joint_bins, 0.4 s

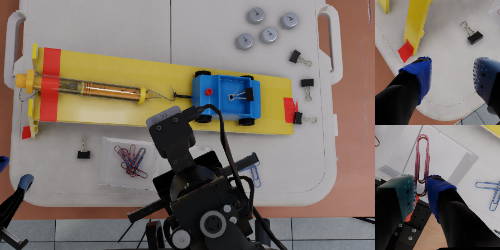R joints 5 9 -35 97 7 -10 -68, 222 -21 92, 24 13 -96, 44 -90 -1, 9. L joints 19 -46 10 89 -27 -24 -1, 222 217 94, 61 -41 -68, -56 -83 0, 37. Camera 204 -35 638, 16 3 -99, 1 -100 -2

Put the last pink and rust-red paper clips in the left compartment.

162 110 99 91 139 156 132 15 128 128 128 128 128 128 128 94
